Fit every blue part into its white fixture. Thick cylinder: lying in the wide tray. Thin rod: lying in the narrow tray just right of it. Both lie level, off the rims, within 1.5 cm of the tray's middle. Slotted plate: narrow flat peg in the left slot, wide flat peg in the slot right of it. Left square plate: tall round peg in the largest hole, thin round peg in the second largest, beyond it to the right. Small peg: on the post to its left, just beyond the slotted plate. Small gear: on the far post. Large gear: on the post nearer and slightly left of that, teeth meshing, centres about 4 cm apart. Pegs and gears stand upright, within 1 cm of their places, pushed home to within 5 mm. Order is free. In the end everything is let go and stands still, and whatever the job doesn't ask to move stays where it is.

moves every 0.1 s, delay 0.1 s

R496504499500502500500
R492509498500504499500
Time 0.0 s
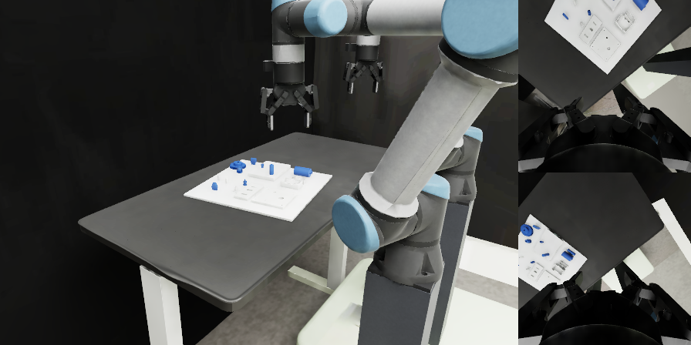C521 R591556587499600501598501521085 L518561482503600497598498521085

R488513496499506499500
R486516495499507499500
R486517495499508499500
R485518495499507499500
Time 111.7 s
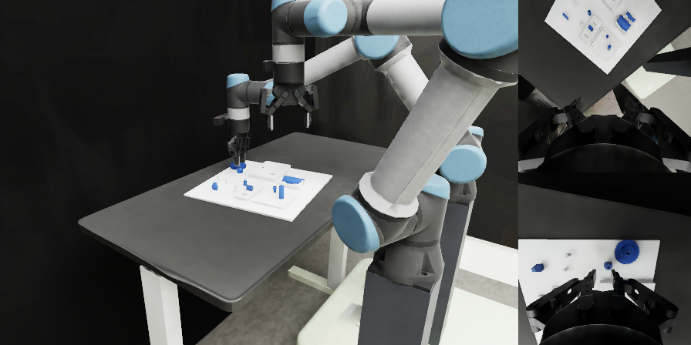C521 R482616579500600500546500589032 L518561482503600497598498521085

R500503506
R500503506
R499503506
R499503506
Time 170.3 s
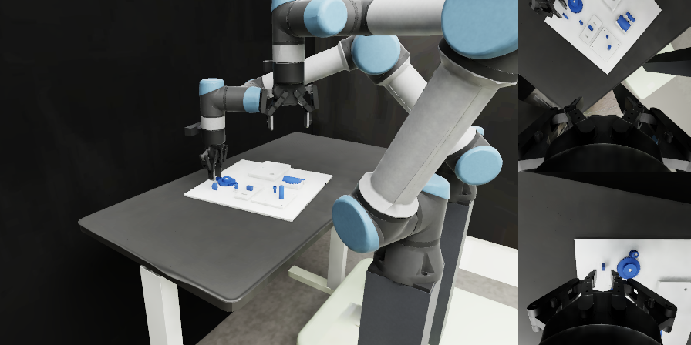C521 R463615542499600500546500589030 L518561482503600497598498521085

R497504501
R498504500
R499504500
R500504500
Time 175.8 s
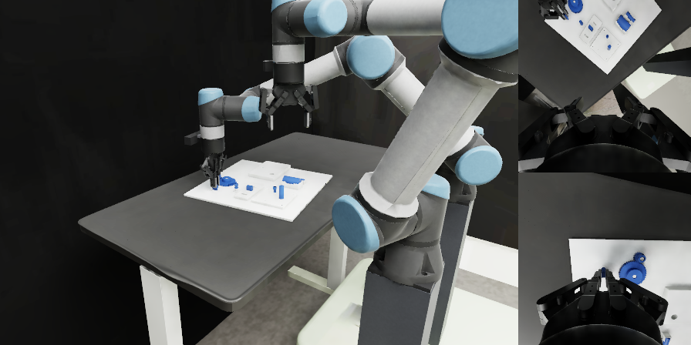C521 R463622542500600500545500589008 L518561482503600497598498521085

R511482494
R514485492
R517488490
R519491488
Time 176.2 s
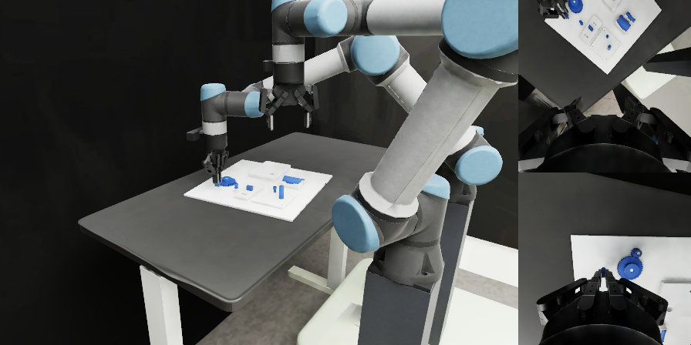C521 R466618541500600500545500589008 L518561482503600497598498521085

R520492487
R521493486
R521494486
R520494487
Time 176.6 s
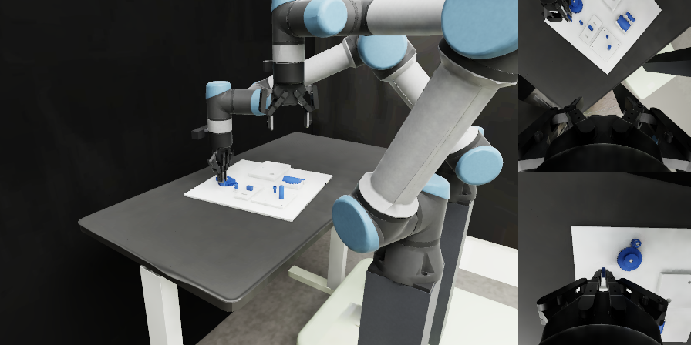C521 R470617539500600500545500589008 L518561482503600497598498521085

R520496487
R520498487
R520499487
R519500487
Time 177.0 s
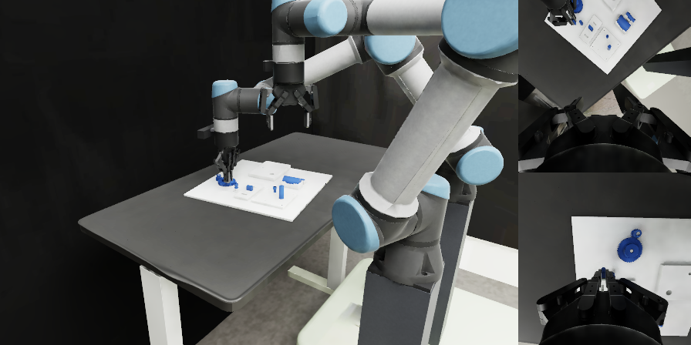C521 R476616536500600500545500589008 L518561482503600497598498521085

R518500488
R517500489
R515500490
R514500490
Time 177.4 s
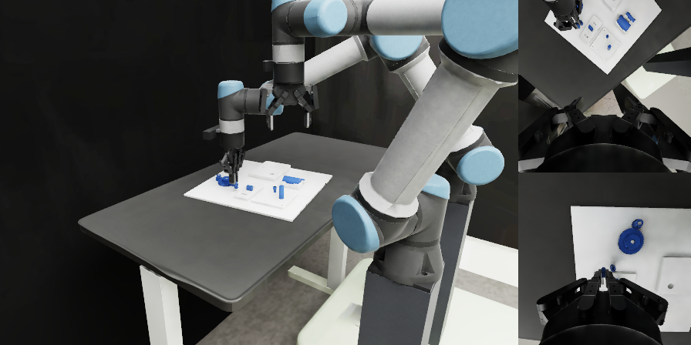C521 R480616533500600500545500589008 L518561482503600497598498521085

R512500491
R510500492
R508501493
R507503494
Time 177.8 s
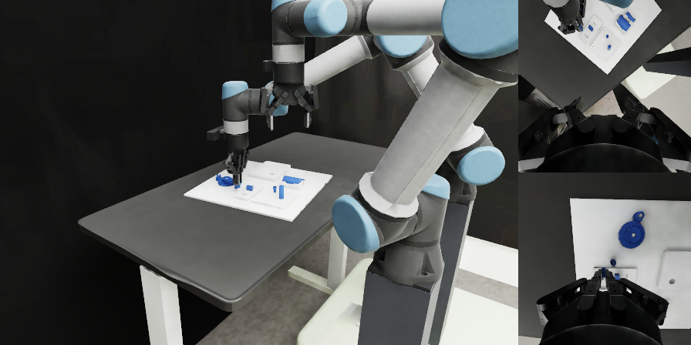C521 R483616532500600500545500589008 L518561482503600497598498521085

R507504494
R506504494
R506504495
R505503495
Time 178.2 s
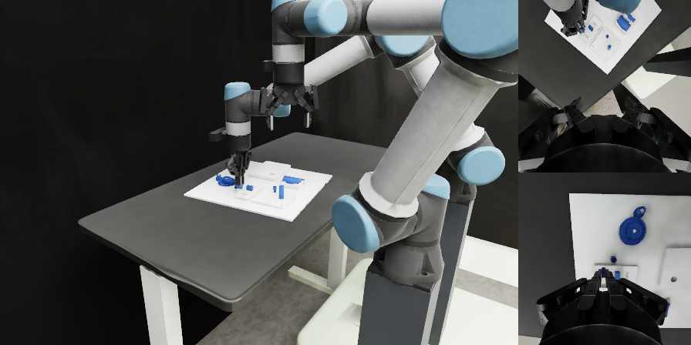C521 R485617531500600500545500589008 L518561482503600497598498521085

R504503495
R504503496500501500491
R503503496
R503503496
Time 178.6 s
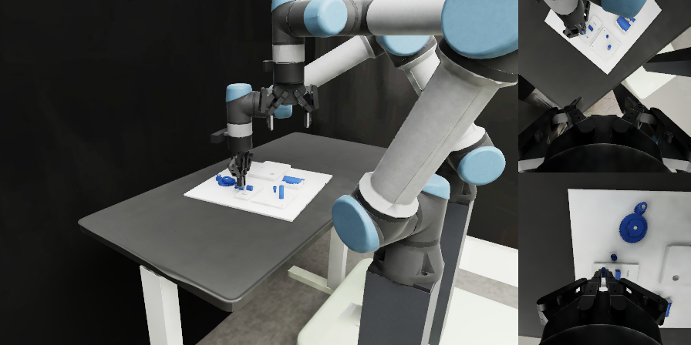C521 R486618530501600500546500589008 L518561482503600497598498521085

R503502496
R503502496
R503502496
R503502496
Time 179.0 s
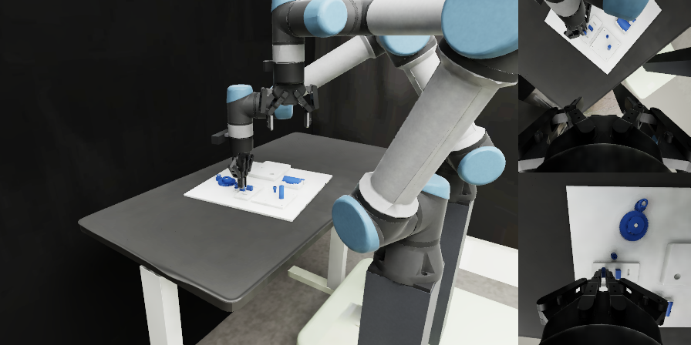C521 R486619530501600500546500589008 L518561482503600497598498521085

R503502496
R503502496
R503502496
R503502496
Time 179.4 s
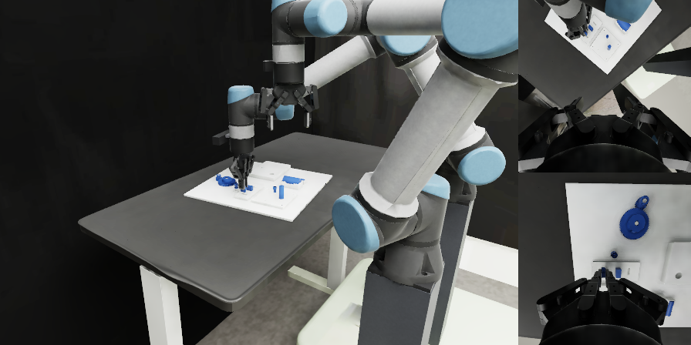C521 R487619530501600500546500589008 L518561482503600497598498521085

R502502496
R501501497
R501500497
R500500498
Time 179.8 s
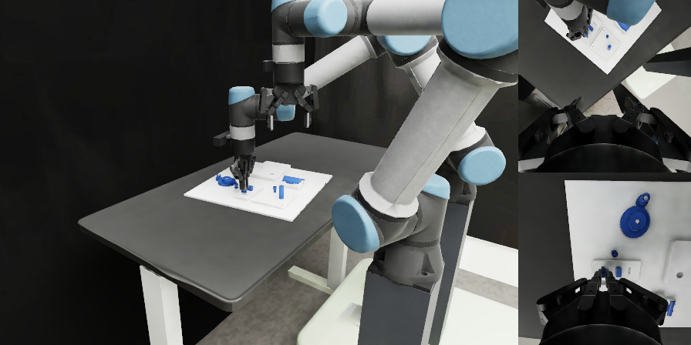C521 R488620529501600500546500589008 L518561482503600497598498521085

R500500498
R500500498
hold
hold
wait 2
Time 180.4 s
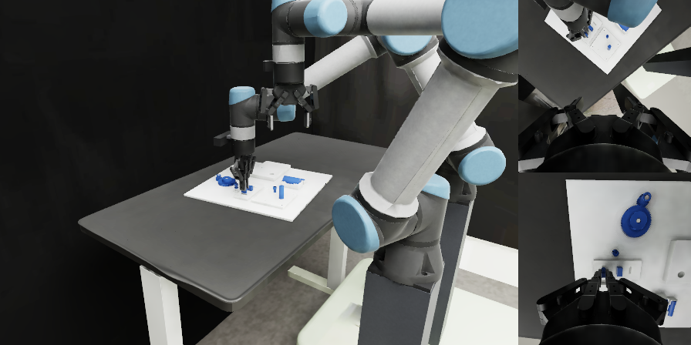C521 R488620529500600500546500589008 L518561482503600497598498521085

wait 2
R500501500
R501503500
R501504500
R501505500
R501505500
R501506500
R501506500
R501507500
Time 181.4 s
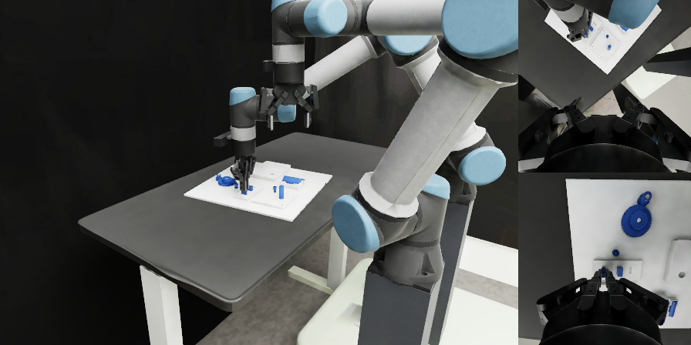C521 R488620529500600500546500589008 L518561482503600497598498521085

R501508500
R501508500
R501508500
R501508500
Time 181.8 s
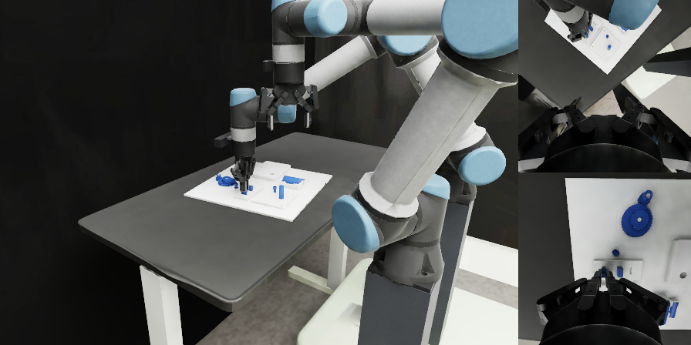C521 R488621529500600500546500589008 L518561482503600497598498521085

R500508500
R500508500
R500508501
R500507501
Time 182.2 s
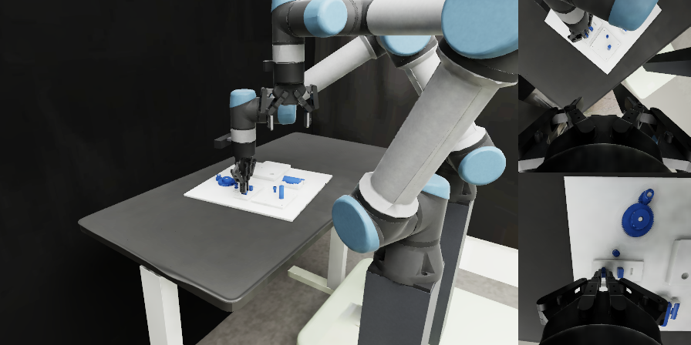C521 R488622529500600500546500589008 L518561482503600497598498521085

R500506501
R500506500
R500505500
R500504500
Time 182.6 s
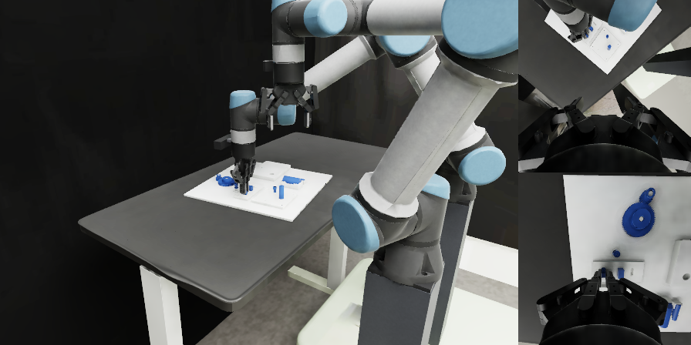C521 R488623529500600500546500589008 L518561482503600497598498521085

R500503501
hold
hold
hold
R500501500500500500515
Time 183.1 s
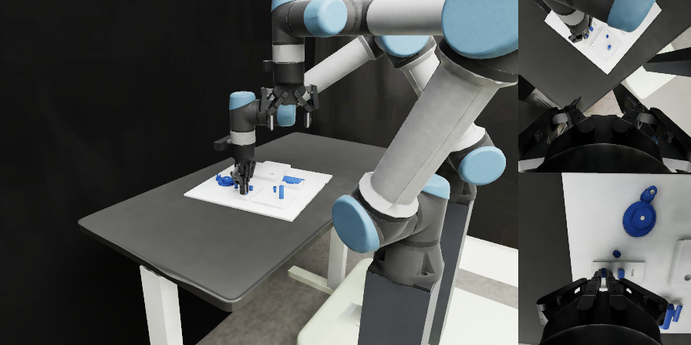C521 R488623529500600500546500589008 L518561482503600497598498521085

R500501500500500500515
R500501500500500500515
R501501500500500500515
R501500500500500500511
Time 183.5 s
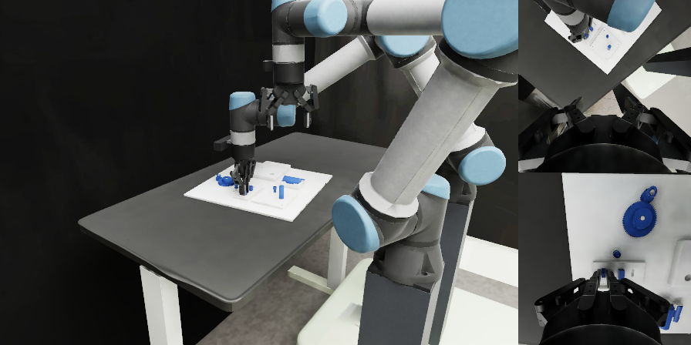C521 R488623529500600500546500589018 L518561482503600497598498521085

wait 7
R500493500
R500487500
R500483500
R501478500
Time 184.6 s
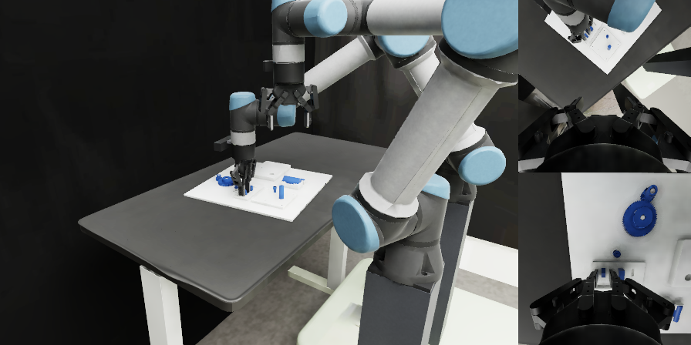C521 R488623529501600500546500589024 L518561482503600497598498521085

R502475500
R504473500
R505471500
R505471500
